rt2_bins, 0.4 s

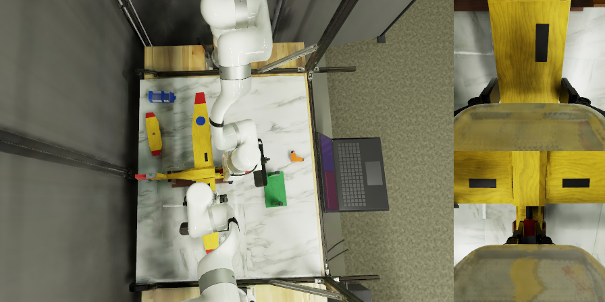R 15 11 133, 25 6 -97, 6 -100 -4, 16. L 90 138 129, -1 9 -100, -100 -6 1, 76. Camera 16 134 1284, -1 -17 -98, -100 3 0

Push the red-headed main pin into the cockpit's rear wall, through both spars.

0 133 128 128 128 128 128 255 128 128 128 128 128 128 155
